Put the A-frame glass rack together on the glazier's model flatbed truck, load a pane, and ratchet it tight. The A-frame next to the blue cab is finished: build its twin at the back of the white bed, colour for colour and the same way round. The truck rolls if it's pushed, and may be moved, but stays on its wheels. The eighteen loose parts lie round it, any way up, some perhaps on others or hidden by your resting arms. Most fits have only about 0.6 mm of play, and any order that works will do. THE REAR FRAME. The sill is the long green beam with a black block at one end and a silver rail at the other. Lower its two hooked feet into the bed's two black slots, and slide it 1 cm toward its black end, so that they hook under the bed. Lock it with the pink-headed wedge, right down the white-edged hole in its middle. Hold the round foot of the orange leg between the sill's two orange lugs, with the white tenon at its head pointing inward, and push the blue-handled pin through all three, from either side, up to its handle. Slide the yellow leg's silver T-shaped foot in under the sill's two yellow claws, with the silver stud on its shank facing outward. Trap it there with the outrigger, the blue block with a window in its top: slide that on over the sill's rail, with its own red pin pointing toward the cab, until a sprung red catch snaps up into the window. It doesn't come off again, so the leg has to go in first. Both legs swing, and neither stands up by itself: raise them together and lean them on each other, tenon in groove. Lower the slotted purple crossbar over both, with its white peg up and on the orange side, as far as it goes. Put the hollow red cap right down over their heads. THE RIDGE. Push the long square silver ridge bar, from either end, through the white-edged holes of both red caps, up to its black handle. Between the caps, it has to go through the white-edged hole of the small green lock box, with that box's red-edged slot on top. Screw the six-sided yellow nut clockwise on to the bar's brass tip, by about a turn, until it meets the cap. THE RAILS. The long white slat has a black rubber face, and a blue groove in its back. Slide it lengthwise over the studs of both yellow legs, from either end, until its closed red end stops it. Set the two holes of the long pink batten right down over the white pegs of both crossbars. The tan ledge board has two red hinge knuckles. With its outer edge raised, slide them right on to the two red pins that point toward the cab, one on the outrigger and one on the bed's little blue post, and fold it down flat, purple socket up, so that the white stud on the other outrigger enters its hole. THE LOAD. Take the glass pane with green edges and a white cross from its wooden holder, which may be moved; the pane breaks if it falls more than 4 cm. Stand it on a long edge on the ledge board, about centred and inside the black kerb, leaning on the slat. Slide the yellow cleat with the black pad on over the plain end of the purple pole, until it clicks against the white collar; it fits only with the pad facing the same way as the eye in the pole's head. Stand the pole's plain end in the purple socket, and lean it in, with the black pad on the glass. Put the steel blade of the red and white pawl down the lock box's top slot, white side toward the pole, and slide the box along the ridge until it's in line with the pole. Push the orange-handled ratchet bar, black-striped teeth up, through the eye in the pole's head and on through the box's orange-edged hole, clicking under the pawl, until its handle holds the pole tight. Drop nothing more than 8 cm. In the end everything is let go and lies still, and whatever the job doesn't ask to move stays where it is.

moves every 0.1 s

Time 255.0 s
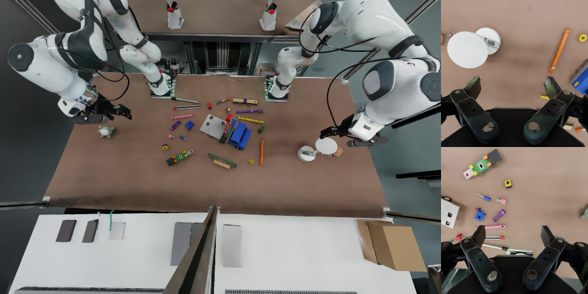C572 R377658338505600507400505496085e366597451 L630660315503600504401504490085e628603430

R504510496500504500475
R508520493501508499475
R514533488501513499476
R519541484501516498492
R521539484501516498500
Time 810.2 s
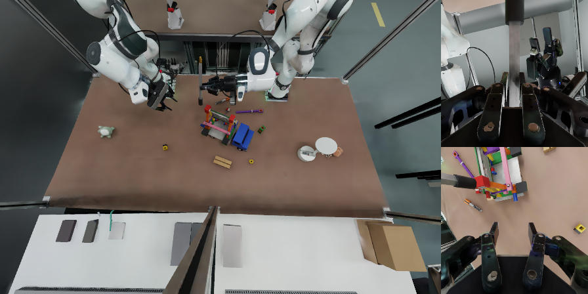C572 R435666363539591511444533424048e360595466 L473649380401515503494479402014e616596455

R529494502497494485500 L530489488518495507490
R529496503496494484500 L532490485520495507490
R533497503496494481500 L534490483523495508490
R537497503496495477500 L537491479526495509490
R536499504496495476500 L540492476527495509490
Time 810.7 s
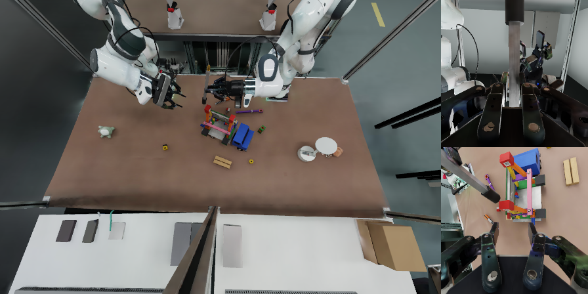C572 R451660365563576513464544418048e360595465 L482644372400507503498508400014e618596454

R534501504496496476500 L540495475527495509490
R532503503496497476500 L539498475527495509490
R530505502496498476500 L535500477526496508490
R529507501496499476500 L531502479524497508490
R528510500496499477500 L526503481520497507490
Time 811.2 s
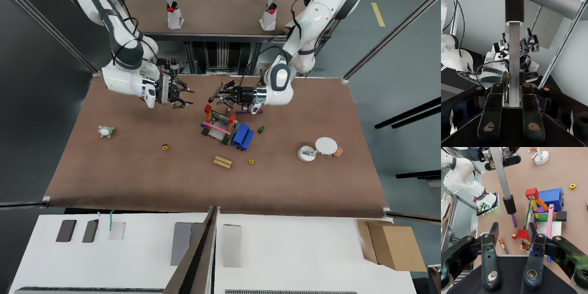C572 R464655367585550515486550415048e360595464 L493642363400498503497537407014e620596452

R527513499496500478500 L521504483517497506490
R528517499497500482500 L514505488512496504490
R527519500498500486500 L509505492508496503490
R521518501498500491500 L506504496505496502490
R518518500499500496500 L506504497504497502490
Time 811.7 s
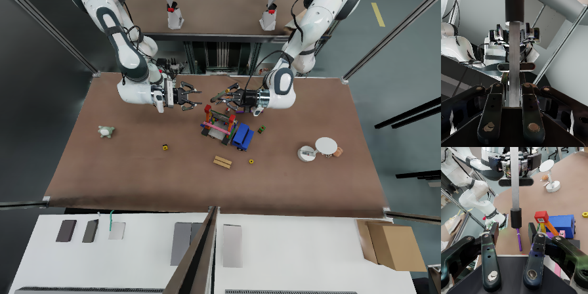C572 R474656368594529515498549413048e363595460 L496642360400495502496546411014e620596451

R515516500 L506504497504497502490
R513515500 L506504497503497502490
R511514499 L506504497502497502490
R509514498 L505503498
R509514496 L503501500
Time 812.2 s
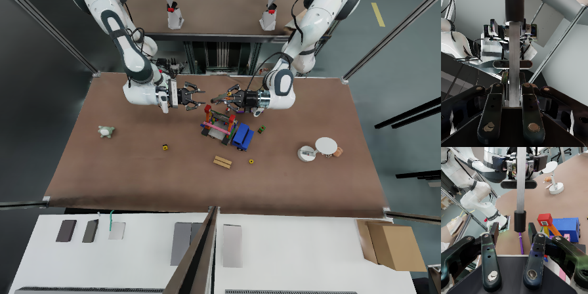C572 R479658369595527516500550413048e366596459 L497644359400494499497550413014e620596451

R510515496 L502499501
R511516495499502502500 L501498502
R512516495499502502500 L501497502
R510516494499502503500 L501498502
R507515493498502503500 L501498502
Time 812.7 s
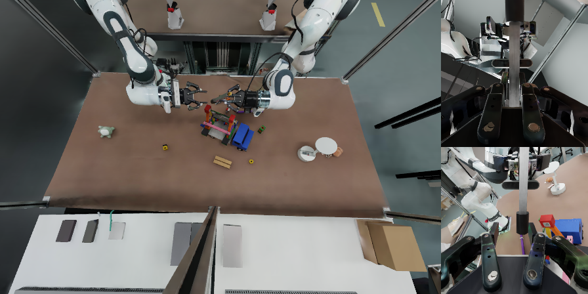C572 R481659370595526516501550414048e367596458 L497644359400493499498549413014e620596451

R505514492498502503500 L501498502
R504513492498502503500 L501498502
R504513492499502503500 L501498502
R504513492499502503500 L501498502
R504511493499502502500
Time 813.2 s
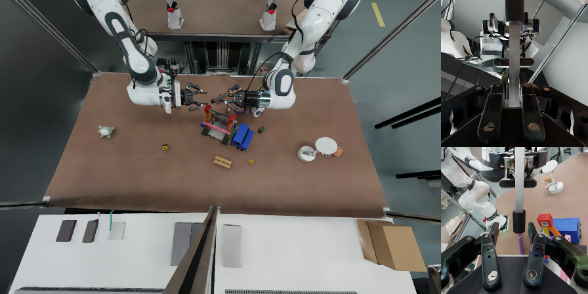C572 R482660369595527515500549413048e367596458 L498643359400493499497548412014e620596452

R503508495
R501504497
R499501498
R497498499
R497497499
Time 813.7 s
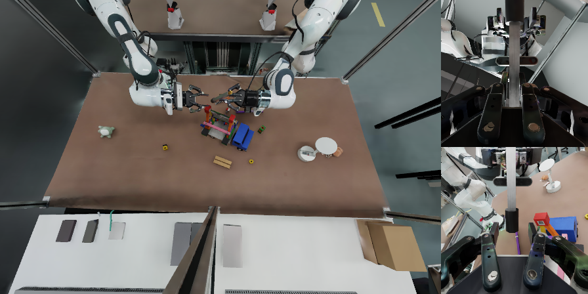C572 R483662368595529514498549413048e369596457 L498643359400493499497548413014e621596452

R498498501
R499498502
R500498503
R500498503
R499498503
R499499502
R499499502
R499499502
R499499502
R499499502
R499499502
R499499502
R498499502
R505501503
R510502504499500501500
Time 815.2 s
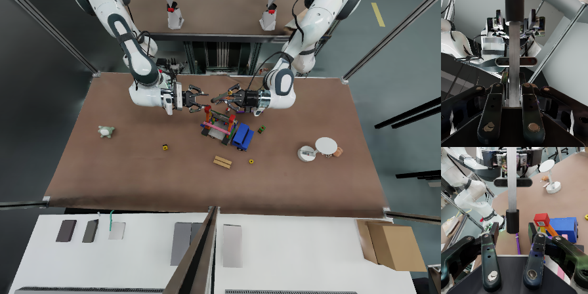C572 R483662368595528514498549413048e369596457 L498643359400493499497548413014e621596452

R511503504
R513504503
R514505500
R514507499
R514508498
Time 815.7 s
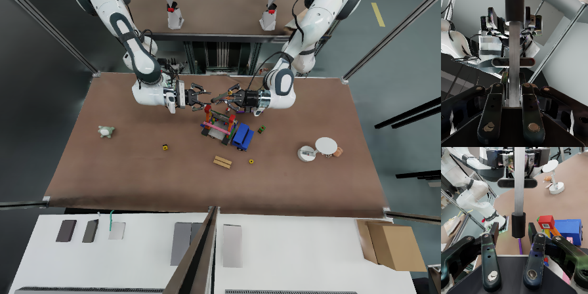C572 R486661371595527515500549413048e370596457 L498643359400493499497548413014e621596452

R514509497
R514510496
R513511495
R513512494
R512511494
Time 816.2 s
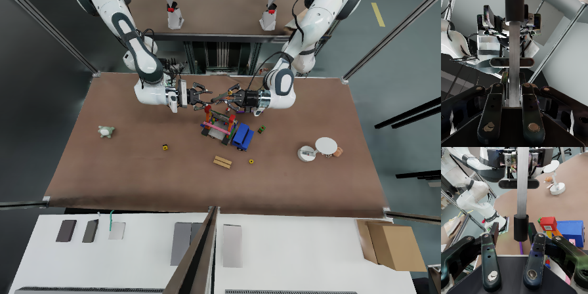C572 R488661372595527515500549413048e370596457 L498643359400493499497548413014e621596452

R511511493
R510510493499501503500
R509509492
R509509492
R509509492
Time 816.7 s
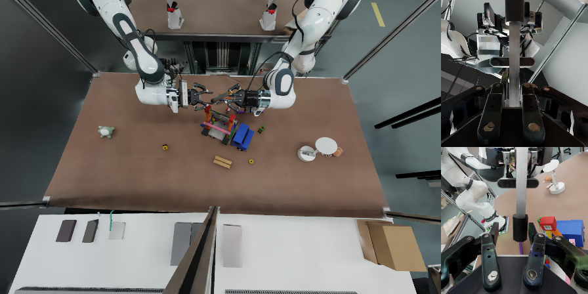C572 R489662372595528515499549413048e371596457 L498643359400493499498548413014e621596452

R508508493
R506505495
R503502496
R500500497
R498498499
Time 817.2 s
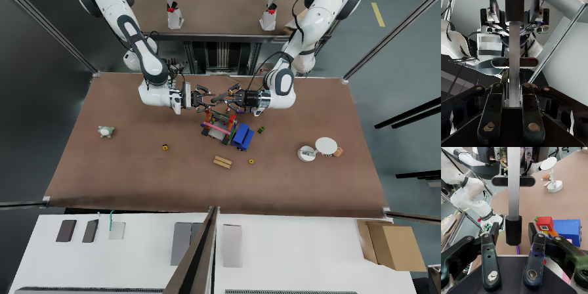C572 R492665370594530514498548412048e374597456 L498643359400493499497548413014e621596452

R497497500
R497498501
R498498502
R499498503
R499498503
R499498503
R499498503
R498498503
R498498503
R498498502
R498498503
R498498503
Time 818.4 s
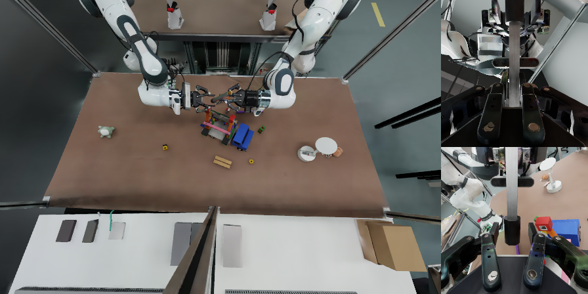C572 R491664369594530514498548412048e374597456 L498643359400493499498548413014e621596452

R499498503
R499499503
R499500503
R499501502
R499501502
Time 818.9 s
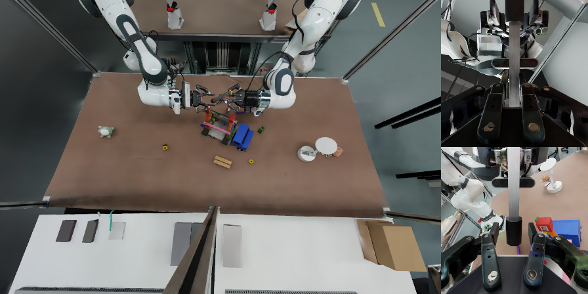C572 R491664370594530514498548412048e373597456 L498643359400493499498548413014e621596452

R499501502
hold
R499500501500500500460
R500500500499500500460
R500500500499500500460
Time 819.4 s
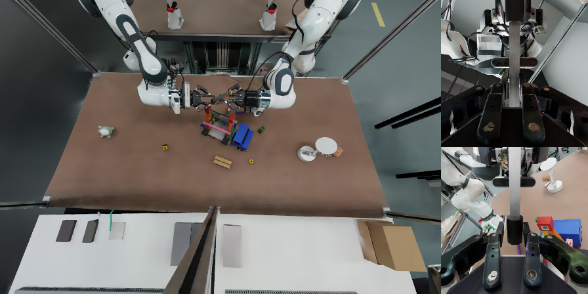C572 R491664370594530514498548413028e373597456 L498643359400493499497548413014e621596452

R500500499499500500469
R500500500499500500476
R500500500499500500476
R500500500499500500476
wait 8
L500501500501500500518
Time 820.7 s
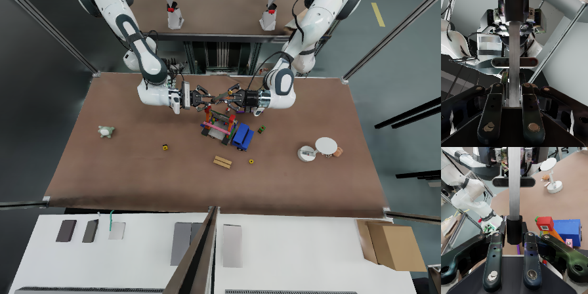C572 R491664370594530514498548412024e373596456 L498643359400493499497548412014e621596452

L500501500501500500518
L500501500501500500518
L500501499501500500510
hold
R500499498
R500499498
hold
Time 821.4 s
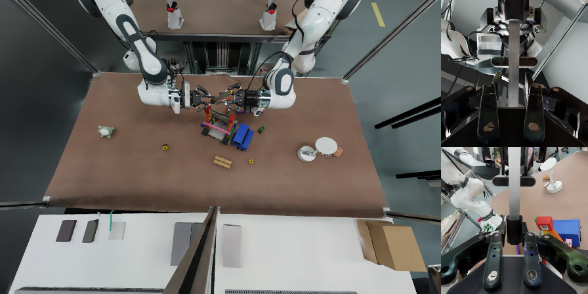C572 R491664370594530514498547412024e373596456 L498643359400493499497548413032e621596452

hold
hold
hold
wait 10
L513501500
L525502500
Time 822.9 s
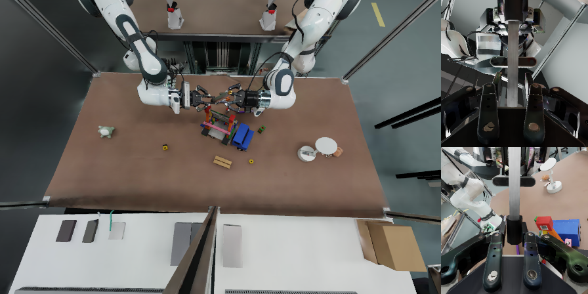C572 R491664370594530514498547412024e373596456 L498643359400493499498549413032e620596452

L536503502
L544503507
L544510511498503499530
L540515517495504497530
R494502504500499505490 L537522519493506496530
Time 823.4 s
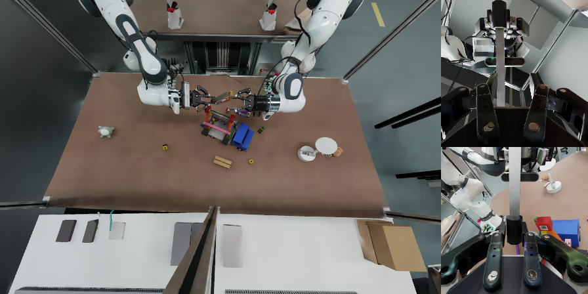C572 R491664370594530513498547412024e373596456 L509648355400497499500548412044e623596452

R487505508499499511490 L535528519491507495517
R483507510498499514490 L532527518490507495505
R478506513497500516490 L532530516489507495500
R476506517497500517490 L532533515489508494500
R473508520497500518490 L532536514489509494500
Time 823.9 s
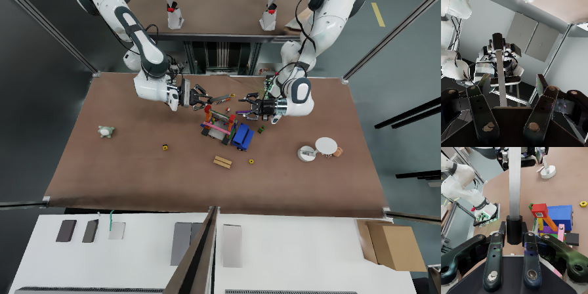C572 R486666371588546513489546412024e369596459 L522660357401509507497538408062e625596451

R470510522497499518490 L532539512489510493500
R468512523497499518490 L532541511488511493500
R467513522497500518490 L531541510488511493500
R465514522496500518490 L530540509489511493500
R464514522496500519490 L529539507489512493500
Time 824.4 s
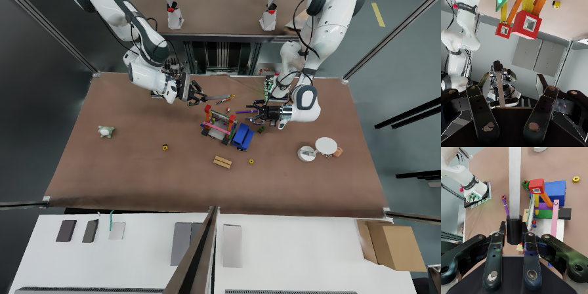C572 R477669376577562512481541411024e363595464 L533674358403520515492528405062e623597447

R463514522496500518490 L528538506489512493500
R462514523496500518490 L529538505489513493500
R460515523496500518490 L529538505489514493500
R458516524496500518490 L529538506489514493500
R455517527497499519490 L530538505489514493500
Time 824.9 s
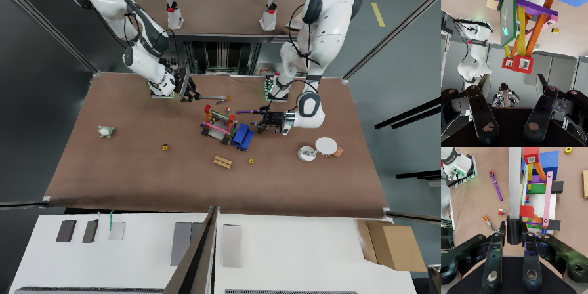C572 R466672381561578509471533410024e357595471 L545689359409534524482519403062e619599441

R452517529497499519490 L530538506490515493500
R450517529497499519490 L530537506490515494500
R448517529497500518490 L530537506491516494500
R447517529497500517490 L530537506491516494500
R446517529497500517490 L531537506491516495500
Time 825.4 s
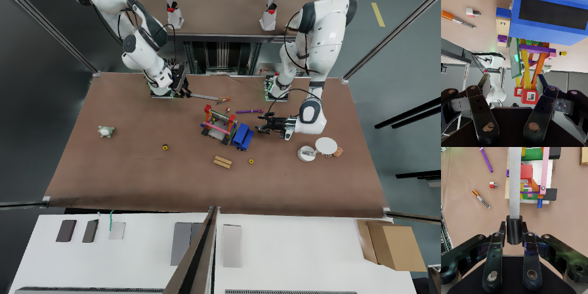C572 R450678391541591508464524410024e351596480 L557706359419549533467510406062e613603433

R446517529496500516490 L531537505491516495500
R446517529496500516490 L531537506492516495500
R446517529496500516490 L531536506493516496500
R446517528496500516490 L531536506493516496500
R446516527496500515490 L531536506493517497500
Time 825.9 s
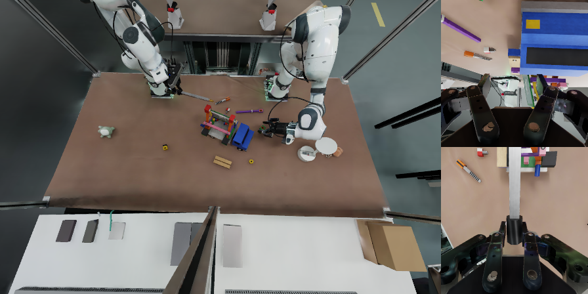C572 R434683400524597506460515410024e346599490 L569721359431560540453505412062e608608426

R446516526496500515490 L531536506493517497500
R446516526495500515490 L531537506494517497500
R447516525495500515490 L531537505494516497500
R449516524495501514490 L530538505494516497500
R453516521495500512490 L529539505494516498500
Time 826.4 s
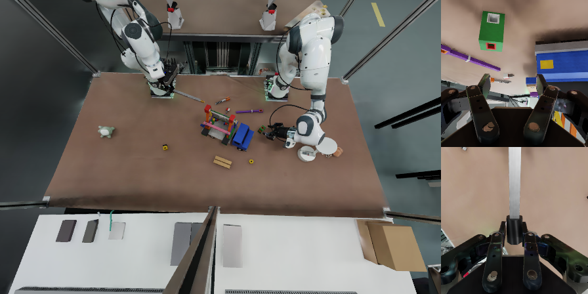C572 R418688408508600504458507410024e341603500 L581735359443567547439503421062e604614419

R457517518495500510490 L528540505494515498500
R462516515496500508490 L525536505495514499500
R472517510496500506490 L520534507496510500500
R482517505497499504490 L515530508498508501500
R488516502497499504490 L511526509499506502500
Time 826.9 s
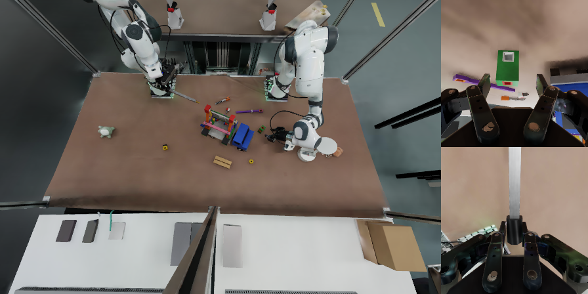C572 R410694413502600504457505410024e338607506 L589749360451572550431502428062e601620413

R491512498496499503490 L507517508499504503500
R494511496496499503490 L501513508499503503500
R496510494496499503490 L496509508498503503500
R497510494496499503490 L493508509498503503500
R497511494497499503490 L492507510498502504500
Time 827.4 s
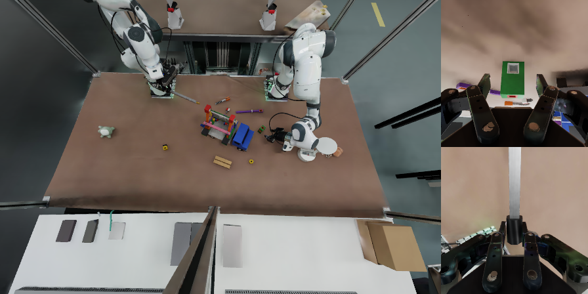C572 R411696413502600503456504410024e338607506 L590754362452572551429503430062e600622411

R497510494497499503490 L494506510499502504500
R496509494498499503490 L494506511499501504500
R496508494498499503490 L494506511498501504500
R496507495498499503490 L492507511498501504500
R496507495498499503490 L492506511498500504500
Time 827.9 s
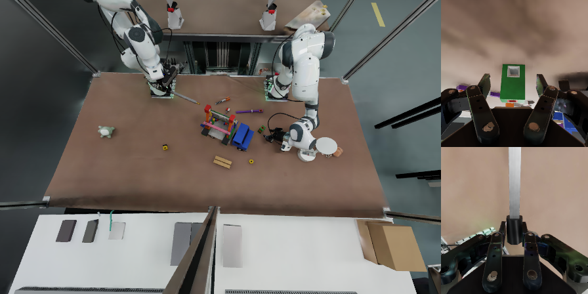C572 R411696413503600502456503410024e338607506 L589756363453572552428504430062e600623411

R495507495498498503490 L492504511498500504500
R496506495498499503490 L494502510498500504500
R497505497 L495501509498500505500
R499502498 L495500508498500505500
L495500508498500505500
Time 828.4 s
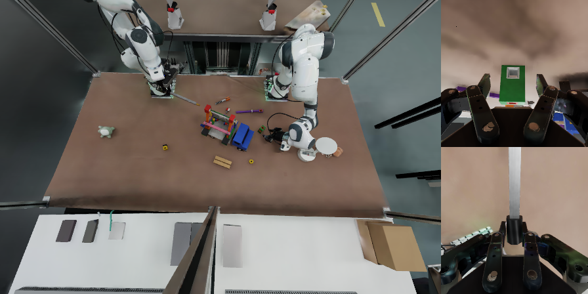C572 R410698412500600500457500410024e339606506 L589757364453572551428503430062e600623411

L496500508499500503500
L497498506
L497497503
L497495501
L498495500
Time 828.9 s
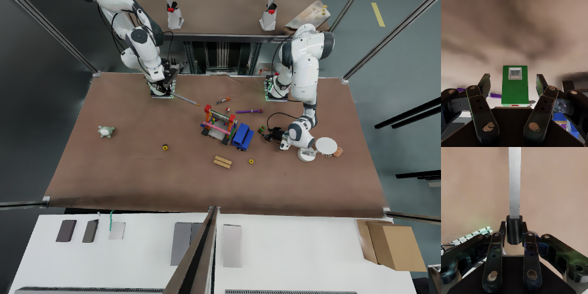C572 R410699412500600500457500410024e339606506 L588758365451571551428500430062e600623411

L498495500
L499497500
hold
hold
hold
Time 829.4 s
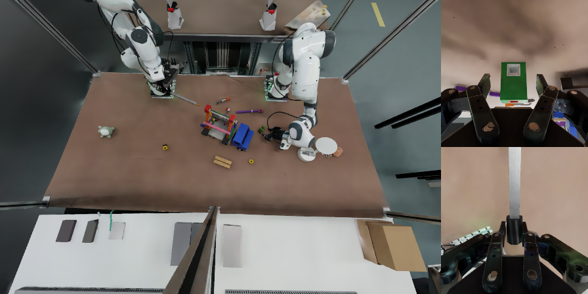C572 R410699412500600500457500410024e339606506 L587757365450571550428499430062e600622412

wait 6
L498505503
L496508506
L494510507
L494511507
L494510506
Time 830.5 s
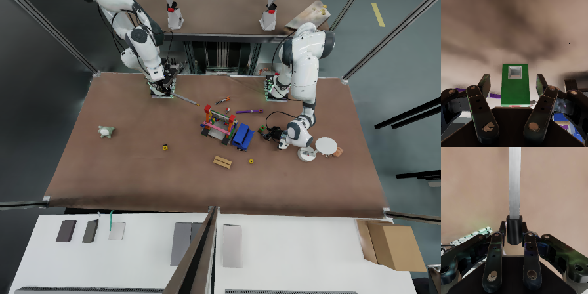C572 R410698412500600500457500410024e339606506 L586759368451571551428500431062e600622412

L495509504
L495508503
L495508502
L495508502
L495509502
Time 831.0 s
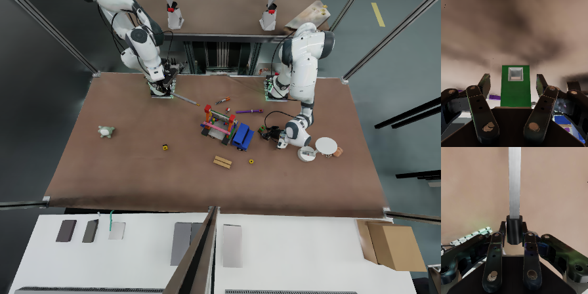C572 R410698412500600500457500410024e339606506 L585760369451571551428500431062e599622412

L496508501
L497507500
L498506500
L499506499
L500506499
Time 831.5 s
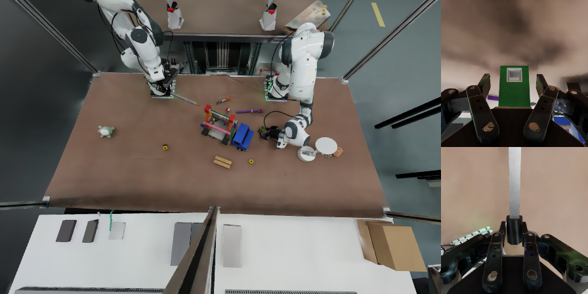C572 R410698412500600500457500410024e339606506 L584761369451571551429500430062e599623412

L501505500
L501503499
L501502499
L501500498
L501499497
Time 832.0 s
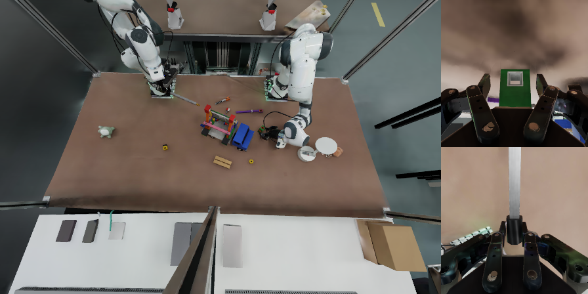C572 R410698412500600500457500410024e339606506 L584762370451571551429501430062e598623411

L501499497
L501499498
hold
hold
hold
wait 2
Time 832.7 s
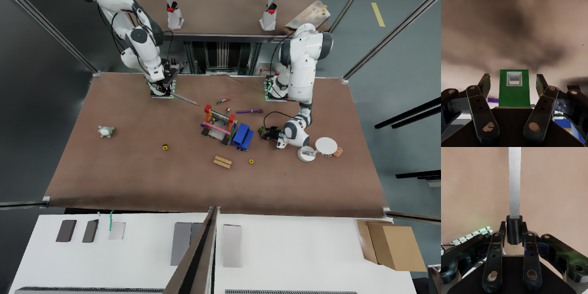C572 R410698412500600500457500410024e339606506 L584762369451571550428500430062e598623411

L500500501500500500460
L500499501500500501460
L500499500500500501460
L500499500500500500460
L500499500501500500460
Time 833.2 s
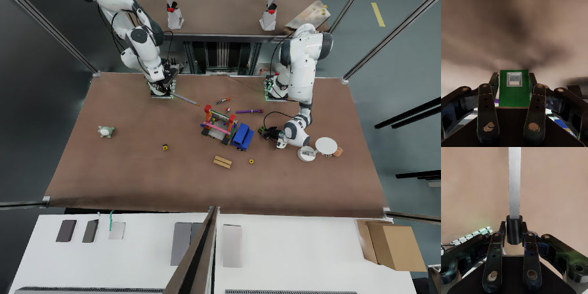C572 R410698412500600500457500410024e339606506 L584762369451571550428500430040e598623411

L500499500501500500460
L500488501501500500460
L500476501
L495458505
L491441510500499500490
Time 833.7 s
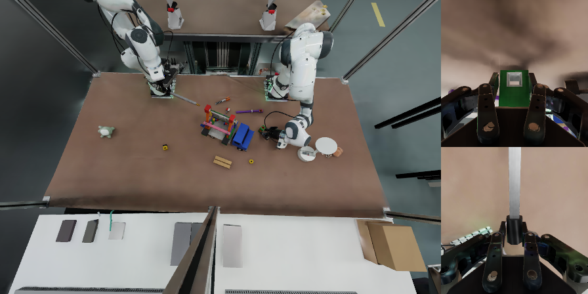C572 R410698412500600500457500410024e339606506 L584760369450571551428499430040e598623412

L483427518500497499490
L478419527500495499490
L483437529500496499490
L483439534500495500490
L483441535500494499490
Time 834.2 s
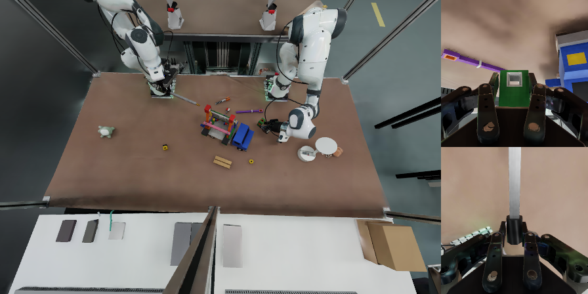C572 R410698412500600500457500410024e339606506 L576738372448570549430499428040e605609426

L480437536500493498490
L477431536499493498490
L475427536498493498490
L476426536497493499490
L474427536497493499490
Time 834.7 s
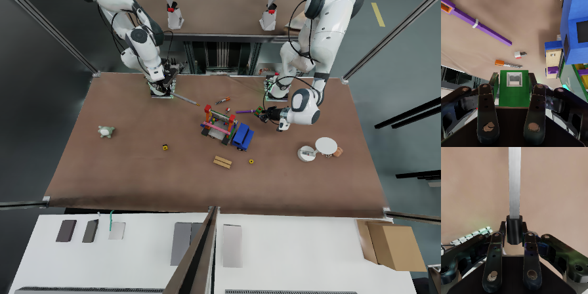C572 R410698412500600500457500410024e339606506 L566712382445570547436501423040e623597446

L473429535497493499490
L464437528497493498490
L457444521496493498490
L454462511496493497490
L454476502497494497490
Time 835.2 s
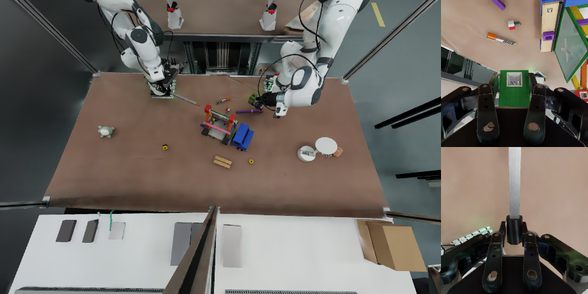C572 R410698412500600500457500410024e339606506 L552692390443570543441501420040e637595460

L453485495497494498490
L466490492498495499490
L465494487498494499490
L461496483498494498490
L454497480498494498490
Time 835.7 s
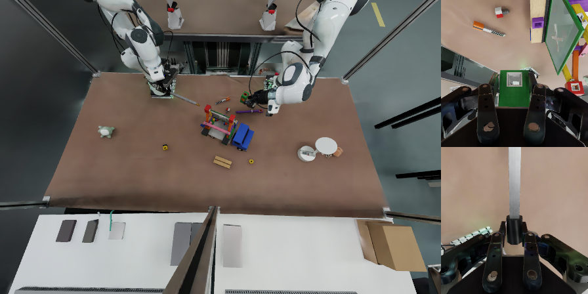C572 R410698412500600500457500410024e339606506 L537689389440570540444500417040e633595458

L462498483499495498490
L460499482499495498490
L458499481499494498490
L453497479498494498490
L462497483498495498490
